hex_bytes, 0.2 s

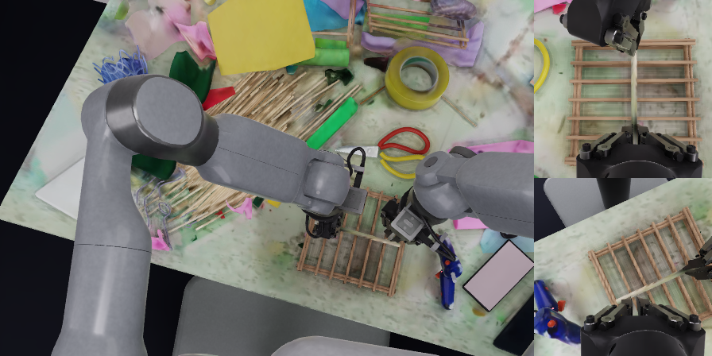R 236 1258 214, -9 99 -10, -77 -1 64, 10. L 139 1292 238, 24 97 -7, -27 0 -96, 7. Camera 1331, 0 97 25, 100 0 0

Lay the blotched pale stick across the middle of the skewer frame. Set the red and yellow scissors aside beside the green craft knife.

7DE8068B17F87F7800E317F17FC846800800800FFF
